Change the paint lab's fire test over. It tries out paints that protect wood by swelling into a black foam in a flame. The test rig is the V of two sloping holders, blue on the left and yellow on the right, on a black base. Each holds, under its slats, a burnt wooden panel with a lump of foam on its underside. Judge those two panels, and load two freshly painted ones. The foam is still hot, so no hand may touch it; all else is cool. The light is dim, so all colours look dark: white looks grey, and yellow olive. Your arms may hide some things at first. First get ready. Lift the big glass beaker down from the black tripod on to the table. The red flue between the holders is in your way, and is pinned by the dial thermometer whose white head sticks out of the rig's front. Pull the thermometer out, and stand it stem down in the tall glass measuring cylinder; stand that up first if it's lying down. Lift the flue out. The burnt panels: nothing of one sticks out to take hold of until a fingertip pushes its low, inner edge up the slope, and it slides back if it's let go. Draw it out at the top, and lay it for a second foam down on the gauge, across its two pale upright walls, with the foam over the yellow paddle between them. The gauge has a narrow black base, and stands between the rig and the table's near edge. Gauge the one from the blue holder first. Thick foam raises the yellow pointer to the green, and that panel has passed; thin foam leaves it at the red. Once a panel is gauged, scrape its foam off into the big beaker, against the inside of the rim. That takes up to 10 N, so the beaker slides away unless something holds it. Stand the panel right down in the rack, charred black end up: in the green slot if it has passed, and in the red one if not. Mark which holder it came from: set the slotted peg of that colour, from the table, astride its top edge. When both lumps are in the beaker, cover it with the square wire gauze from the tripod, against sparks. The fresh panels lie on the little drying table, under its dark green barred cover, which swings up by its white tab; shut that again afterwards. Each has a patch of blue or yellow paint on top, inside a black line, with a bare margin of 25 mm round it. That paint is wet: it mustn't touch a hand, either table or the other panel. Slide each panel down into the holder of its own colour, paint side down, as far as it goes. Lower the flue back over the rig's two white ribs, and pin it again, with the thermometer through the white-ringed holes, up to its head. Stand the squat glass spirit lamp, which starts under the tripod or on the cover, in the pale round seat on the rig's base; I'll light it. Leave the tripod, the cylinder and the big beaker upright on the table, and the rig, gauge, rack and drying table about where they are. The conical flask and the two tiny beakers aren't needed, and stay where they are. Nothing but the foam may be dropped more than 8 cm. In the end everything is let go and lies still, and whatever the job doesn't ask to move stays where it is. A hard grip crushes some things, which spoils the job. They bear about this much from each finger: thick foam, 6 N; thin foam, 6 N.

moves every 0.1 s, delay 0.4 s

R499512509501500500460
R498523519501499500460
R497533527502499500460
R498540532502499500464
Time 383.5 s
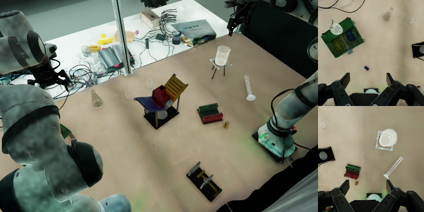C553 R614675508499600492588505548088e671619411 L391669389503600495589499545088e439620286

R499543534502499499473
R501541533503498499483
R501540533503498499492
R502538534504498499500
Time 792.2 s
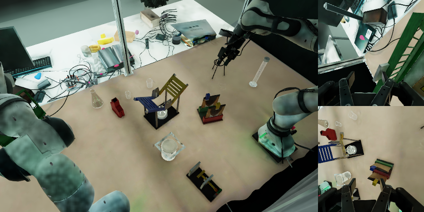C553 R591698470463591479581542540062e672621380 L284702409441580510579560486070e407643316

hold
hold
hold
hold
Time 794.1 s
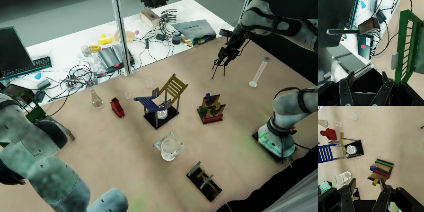C553 R591698470463591479581542540062e672621380 L279685412447582520566555449070e401646315

L557502479488525506500
L559504476488525507500
L559505473488524507500
L559506472488524507500
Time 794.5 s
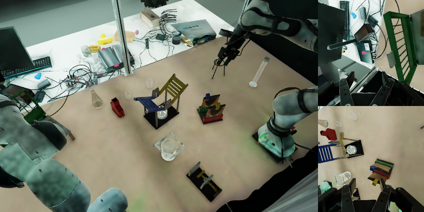C553 R591698470463591479581542540062e672621380 L285684414449582526549552430070e403642311

L559507472489524507500
L557509473489524507500
L555511474489523507500
L549518476490522507500
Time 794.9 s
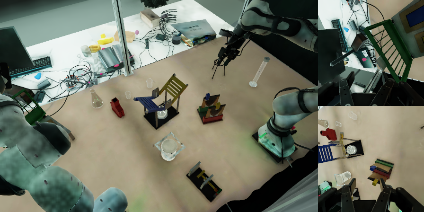C553 R591698470463591479581542540062e672621380 L298684411451583529526545415070e411633304

L543524479490522507500
L534535483491520507500
L527543486491519506500
L518549490492516506500
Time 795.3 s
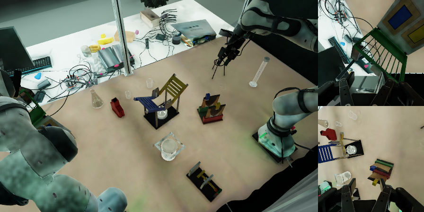C553 R591698470463591479581542540062e672621380 L312686407454583531502535406070e420627297

L511551493493514505500
L506546496495512505500
L501546499495511505500
L497547502495510506500
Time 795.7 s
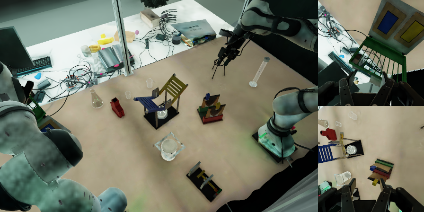C553 R591698470463591479581542540062e672621380 L321695405457585531481525405070e424624294

L495549503495510506500
L496537502497508505500
L496538503497508504500
L495539503496508505500
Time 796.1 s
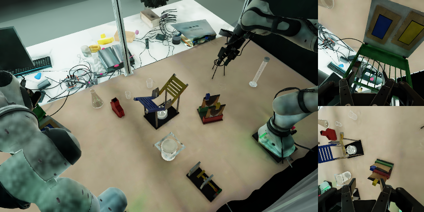C553 R591698470463591479581542540062e672621380 L323709405459586531469519407070e422625296

L495544503496509505500
L496535503497507504500
L495538504497508504500
L494539505496508505500
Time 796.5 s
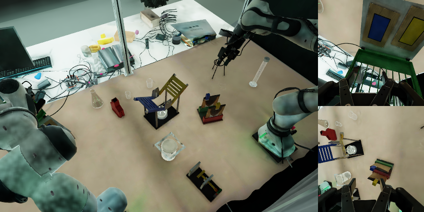C553 R591698470463591479581542540062e672621380 L321721407459586530462514409070e417628300

L492541506496509505500
L493534507497507505500
L493530508498507504500
L494525508498507504500
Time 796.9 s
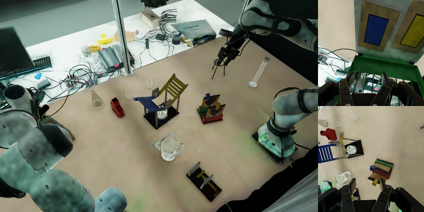C553 R591698470463591479581542540062e672621380 L321733408460587529456509411070e412632303

L495522508498506504500
L496519507499506505500
L496516506499505504500
L497514505499504504500
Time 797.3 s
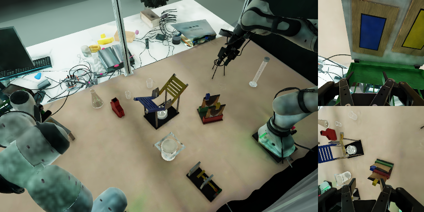C553 R591698470463591479581542540062e672621380 L320744408461588528450505413070e408636307

L497511505499504504500
L497510505500504504500
L498509505500504504500
L498510504500504504500
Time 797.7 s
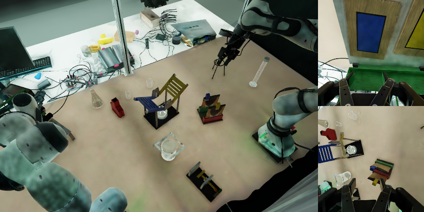C553 R591698470463591479581542540062e672621380 L319750410461588528447503415070e405639309

L499507503500503503500
L499505503500503503500
L499502503500502503500
L500500503500502503500
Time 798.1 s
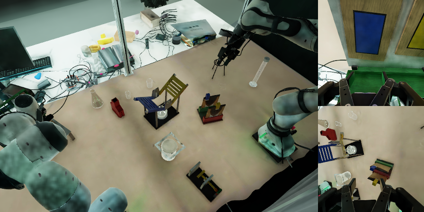C553 R591698470463591479581542540062e672621380 L318753410461588528445502416070e404641310

L500500502500502503500
L500500502500502503500
L501500501501502503500
hold
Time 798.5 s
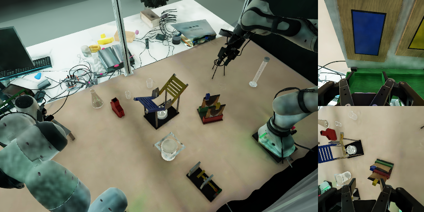C553 R591698470463591479581542540062e672621380 L318754411461588528444501417070e403642311

L502501499
L503502498
L503501497
L503500497
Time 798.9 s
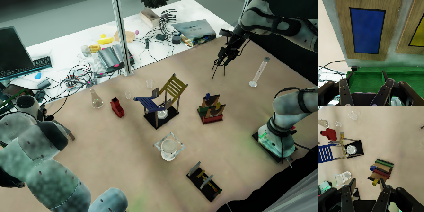C553 R591698470463591479581542540062e672621380 L317754412459587528442500418070e404642312

L502499498
L501499498
L501498498
L501498498
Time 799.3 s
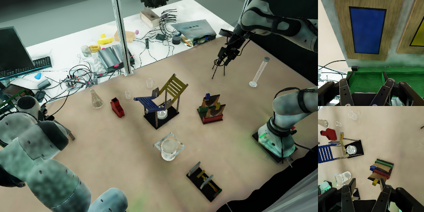C553 R591698470463591479581542540062e672621380 L317754412459586529442500418070e404642312

L500506502500502500500
L498513505499505500500
L497521508499508500500
L495527512500510500500
L494523512500509500500
L493516511501506500500
L492508510501504500500
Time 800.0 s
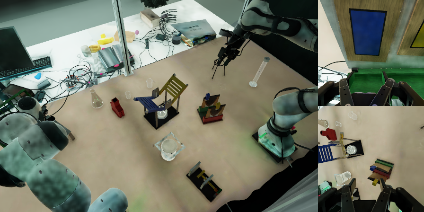C553 R591698470463591479581542540062e672621380 L318756411459587529441500419070e403642312

L492503510
L493504510
L493507509
L494511508
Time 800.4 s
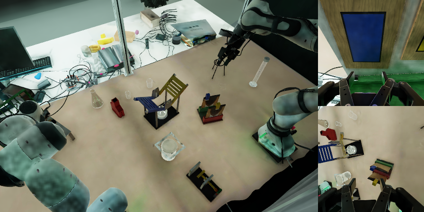C553 R591698470463591479581542540062e672621380 L319762412461587531437500423070e401645313

L495513506
L495511506e488511501
L494508506e489509500
L494504505
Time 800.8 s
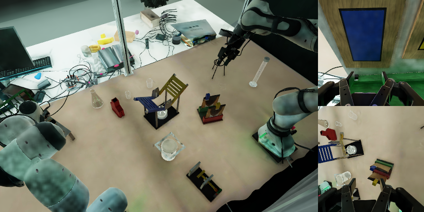C553 R591698470463591479581542540062e672621380 L318762413461587532436500423070e400646313

L494503505
L502502500501498499500
L510502495501497499500
L516502489500496499500
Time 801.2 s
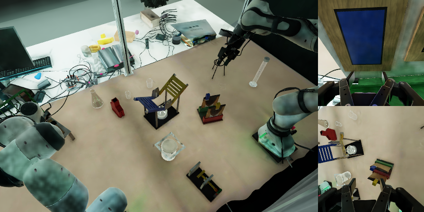C553 R591698470463591479581542540062e672621380 L318764413462587532434499424070e398647314

L522502484500495499500
L527502478499495499500
L532502474499495499500
L528502476498496499500
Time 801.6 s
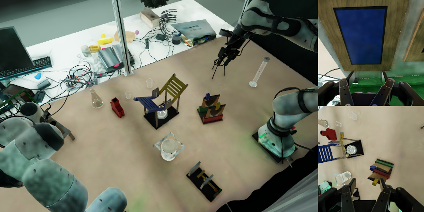C553 R591698470463591479581542540062e672621380 L318765413461586533435500424070e398647313

L527502475498496499500
L524502475498496499500
L523502476498496499500
L519502479498496498500
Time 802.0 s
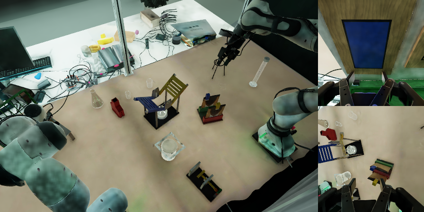C553 R591698470463591479581542540062e672621380 L322764411460586532438501422070e401645314

L518502481499496498500
L516502482499497499500
L516502482499497499500
L517502482498497499500
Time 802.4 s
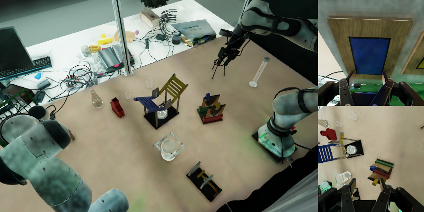C553 R591698470463591479581542540062e672621380 L327764408459586531440500420070e405642313

L517502482498497499500
L516502483498497499500
L513502484499497499500
L511502486
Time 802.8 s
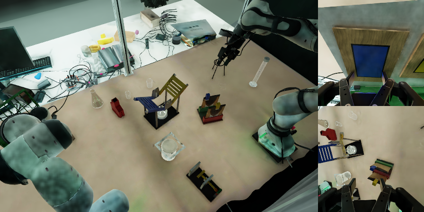C553 R591698470463591479581542540062e672621380 L329764406459586531441500419070e407640313

L509502488
L508502489
L508502489
L508502489
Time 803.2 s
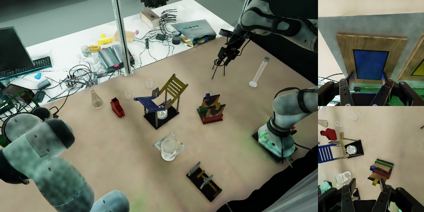C553 R591698470463591479581542540062e672621380 L331764404458586530442500418070e409639313

L507502490
L506502492
L504502495
L502502497
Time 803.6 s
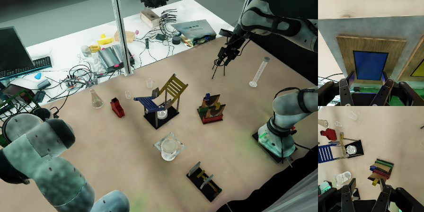C553 R591698470463591479581542540062e672621380 L331764403458586530443500418070e410639313

L500502499
L499502500
L499502501
L499502501
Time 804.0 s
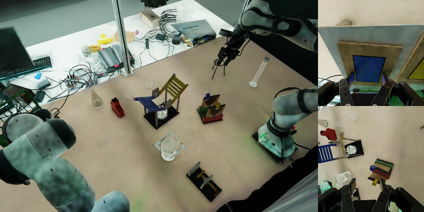C553 R591698470463591479581542540062e672621380 L333764401458586529444500417070e411638312

L499502501
L499502501
L499502501
L499502501
L499502501
L499502501
L499494501
L498485501
L488486510499502500510
L477486519500505500510
L464487529501507500508
L457490535502508501500
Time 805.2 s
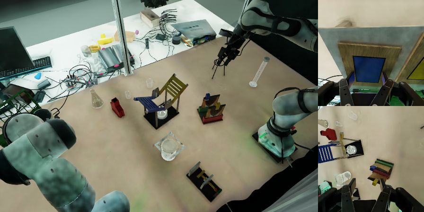C553 R591698470463591479581542540062e672621380 L333764401458586528444500417070e411637312

L461493532503506501500
L464495532503506502500
L468495531503506502500
L470493530503506502500
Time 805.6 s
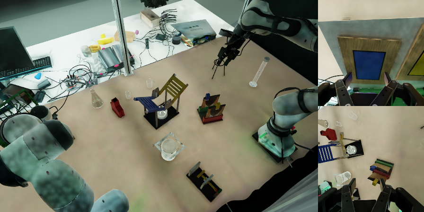C553 R591698470463591479581542540062e672621380 L330763403460588527442499418080e408638311

L471491527503505501500
L474490523503504501500
L478489518503503502500
L482488514503503502500
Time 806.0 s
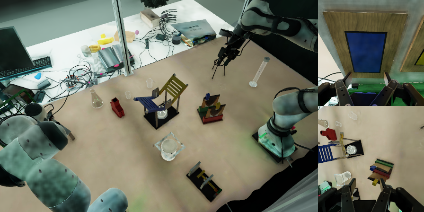C553 R591698470463591479581542540062e672621380 L323765409461588529439499421080e402643313

L486488512502503502500
L488488510502502501500
L488488509502502501500
L488488509503502501500
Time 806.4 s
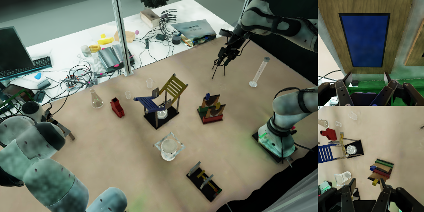C553 R591698470463591479581542540062e672621380 L319765412462588530437499422080e399647314

L489493507503502502500
L492499505
L497505504
L499508504
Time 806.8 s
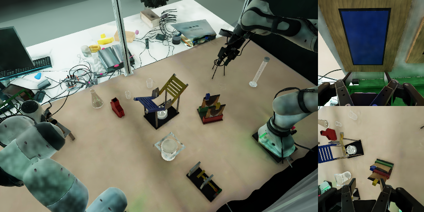C553 R591698470463591479581542540062e672621380 L318764414462588530437499423080e398647314

L499508504
L499507505
L498503504e495505501
L497500504e497503500
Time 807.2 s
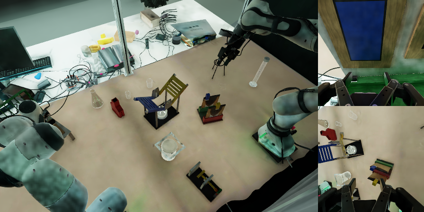C553 R591698470463591479581542540062e672621380 L316764414462587531436499423080e397648314

L498500503
L499500503
L499500503
L499500503
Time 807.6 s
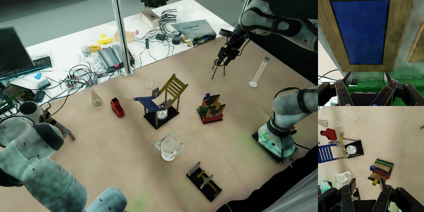C553 R591698470463591479581542540062e672621380 L317767414463587531436500424080e396650314

L500500502
hold
hold
hold
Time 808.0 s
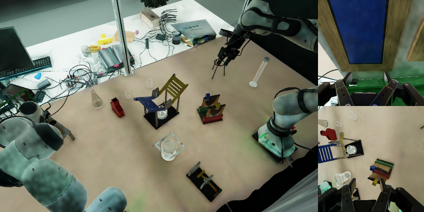C553 R591698470463591479581542540062e672621380 L316766415462587531435499424080e396650314

hold
hold
L505500496499499500500
L509501492
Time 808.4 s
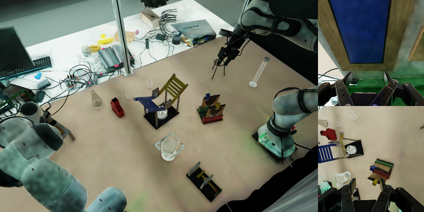C553 R591698470463591479581542540062e672621380 L316766415461586533435500424080e396650314

L515501488499498500500
L521501483499497499500
L527501478499496499500
L532501474498496498500
L534502471498495498500
L534502469497495498500
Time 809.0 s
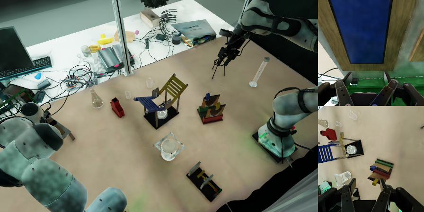C553 R591698470463591479581542540062e672621380 L316766415461586533436500423080e396650314

L533502469497495498500
L531502470497496498500
L528502472497496498500
L523502476498497499500
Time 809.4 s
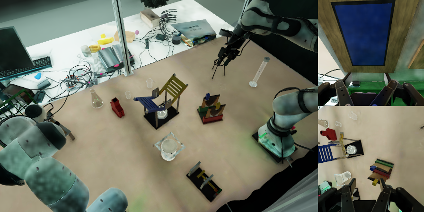C553 R591698470463591479581542540062e672621380 L321766413460585533438501421080e400647315

L520502478498497499500
L519502480498497499500
L519502480498497498500
L519502480498497498500
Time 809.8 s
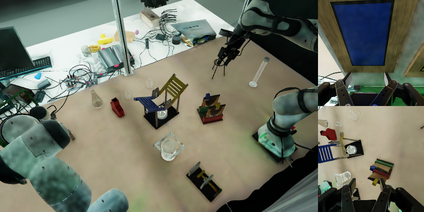C553 R591698470463591479581542540062e672621380 L326766408459586531440501420080e404643314

L520502480498498498500
L518502481498498498500
L515502483498498498500
L513502484498498499500
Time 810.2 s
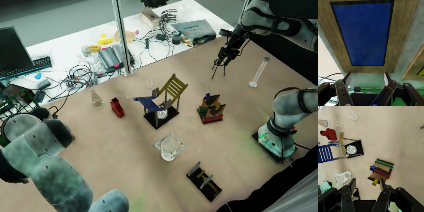C553 R591698470463591479581542540062e672621380 L329766406458585531442501419080e406642314

L512502486498498499500
L511502486497499499500
L511502487497499499500
L510502488
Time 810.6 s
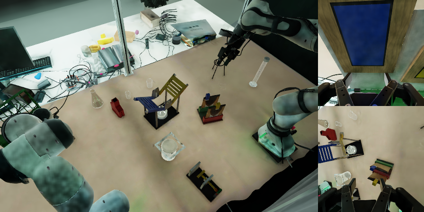C553 R591698470464591479581542540062e672621380 L330766405458586531442501418080e407641314

L507502490
L505502492
L503502494
L501501496
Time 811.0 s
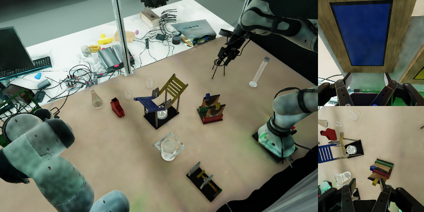C553 R591698470464591479581542540062e672621380 L332766404458586530443501418080e408640314

L500501498
hold
hold
hold
